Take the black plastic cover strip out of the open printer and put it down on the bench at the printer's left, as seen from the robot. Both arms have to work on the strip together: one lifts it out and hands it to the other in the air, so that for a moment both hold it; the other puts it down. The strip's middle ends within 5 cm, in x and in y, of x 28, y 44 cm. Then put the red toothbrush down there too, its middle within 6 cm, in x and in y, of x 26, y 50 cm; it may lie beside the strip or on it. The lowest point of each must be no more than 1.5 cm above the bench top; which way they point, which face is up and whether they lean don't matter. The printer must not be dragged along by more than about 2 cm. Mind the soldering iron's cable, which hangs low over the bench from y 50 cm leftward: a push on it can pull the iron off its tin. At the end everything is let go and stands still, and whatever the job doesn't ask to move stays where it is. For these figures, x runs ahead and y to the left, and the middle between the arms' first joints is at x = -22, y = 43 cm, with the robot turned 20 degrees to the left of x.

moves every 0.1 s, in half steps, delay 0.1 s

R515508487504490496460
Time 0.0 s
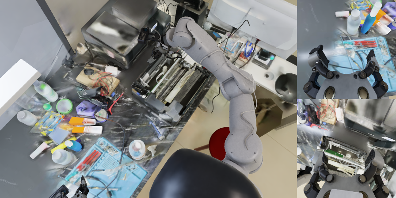C569 R501729404446582517527498596121e594705345 L414758249442557558571500571121e506755168

R528514475507480493460
R547524460513470488460
R559530452516464485473e580470484
R566534445518462484485e585460480
R573536450516462482494
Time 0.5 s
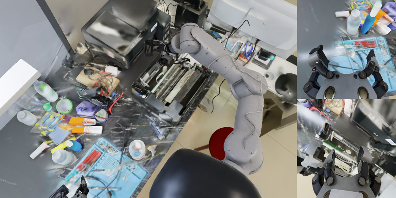C569 R507733395447584513506489599069e603703343 L414758249442557558571500571121e506755168

R571536447515460481500
R568538447515460481500
R566538445514460479500
R569538445512462478500
R565538447512462478500
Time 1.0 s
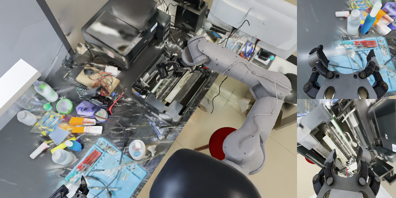C569 R524742379458590507464476590064e620692336 L414758249442557558571500571121e506755168

R565538447511462476500
R564540445508462476500
R564538445508460476500
R556534452508466479500
R557534456508468476500
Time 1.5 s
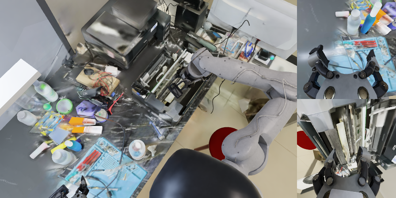C569 R538750366471596505433477570064e627681331 L414758249442557558571500571121e506755168

R538524471502482485500
R516508491500496494500
hold
hold
hold
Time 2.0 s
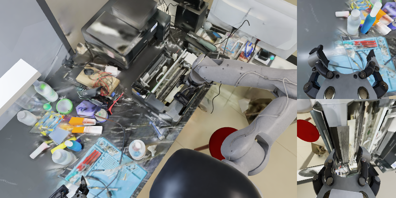C569 R543754362479598504424481562064e627672329 L414758249442557558571500571121e506755168

R499518496496498493500
R497536494492496488500
R496552493488496484500
R498560491487496482500
R500556492489498485500
R503550492489498488500
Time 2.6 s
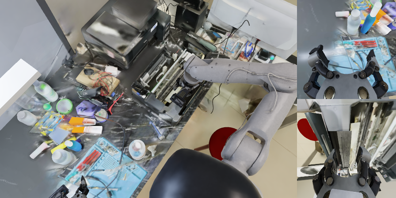C569 R542762361487599498421491561064e619671335 L414758249442557558571500571121e506755168

R502538493492500491500e452474516
R503532497496500493500e450464513
R507518502499498493500
R506506503
hold
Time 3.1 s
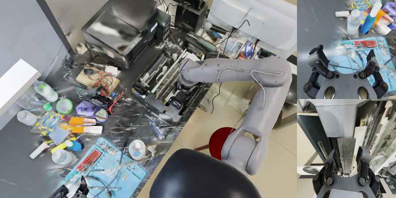C569 R542771359494600492421500561064e609667339 L414758249442557558571500571121e506755168

hold
hold
R501500501500500500460
R500500500500500500460
R500500500500500500460
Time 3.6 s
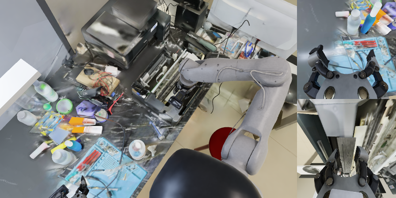C569 R542771360494600492421500561047e609667339 L414758249442557558571500571121e506755168

R500500500500500500460
R500500500500500500460
R500500500500500500460
hold
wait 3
R499476499504500504490 L506490513496506498460
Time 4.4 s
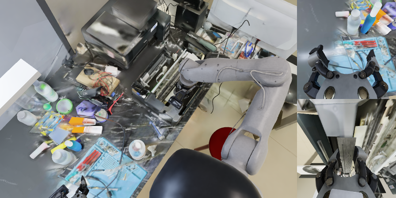C569 R542771360494600492421500561042e610666338 L414758249442557558571500571121e505755168

R499452496507502510490 L513480526493512495460
R492418494512502519490 L519466545490518495460
R489400494514504522490e534414439 L520460552490520495475
R469396498517518522490e504396439 L522452561487522495487
R464406505516530515490 L524452562486524494500
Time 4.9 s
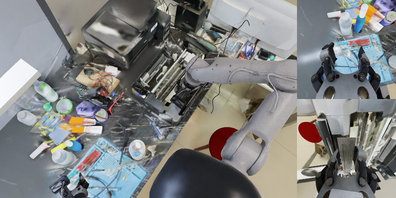C569 R540755358481598500424486564042e616658331 L419753257452565560579502561068e494753173

R452438503508538512490 L526446568486526494500e375460511
R440462503502544509490 L525448566486526494500e321416457
R438488503498546504490 L523454558482526498500
R437498505497546503490 L523458555482522498500
R439504504494546503490 L531460561483520496500e390392521
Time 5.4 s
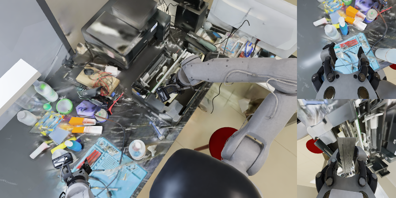C569 R525743359475596512456477587042e607645327 L427741273471575560591501542066e462739174

R436506504493546501490 L532462560485520498500e412396537
R436506504493548501490 L535468560487518498500
R433506504494548503490 L539472561489514497500
R435506502494546503490 L551480562490510495500e466430561
R435506502494546503490 L551484559489508497500e474436561
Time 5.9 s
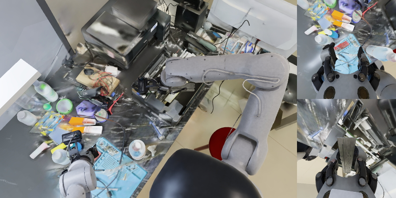C569 R510744361477596516496482598042e591643331 L436734286483582555596500529066e445719183

R435506505494546503490 L554492556492506500500
R433506504494546503490 L559496557493502498500
R433506504494546503490 L565504551e503470560
R432506502494546503490 L564506550496498498500
R433504504496548504490 L564512547497496500500
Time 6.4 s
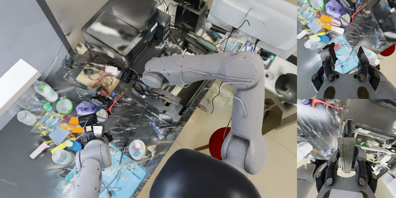C569 R494744363482597519538489592042e573645333 L450732301488586550596499526066e443708199

R432504502496548504490 L567516547497494500500
R430506504493546504490 L570518545497494500500e514470555
R429506502493546504490 L569518546497494500500e514462555
R430506504494548503490 L562516544497494503500
R429506502496548504490 L564518544499494501500
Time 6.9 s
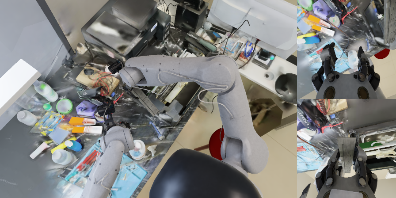C569 R477745365488597520577496563042e555652332 L468736314485587547594498533066e448703214

R439506501496540504490 L562518541499494501500
R448506502496534504490 L559516538499494501500e531474553
R472502501497518503490 L549514534499494501500e526470544
R489502499 L540510529499494501500
Re489490488 L523506517
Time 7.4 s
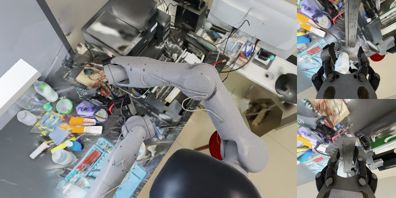C569 R466746366491598519592500539042e543660329 L482740322483587546593499538066e455699226

Re491490487 L508502506
R501494507
R498494504
R500496503
R500496503
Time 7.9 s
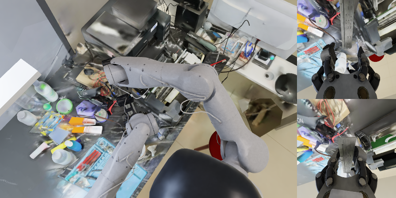C569 R466747366491598519592501539043e542659328 L485741324482588545592498539066e457699229

hold
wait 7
L497518508
L494534517
L493546519
L493548519
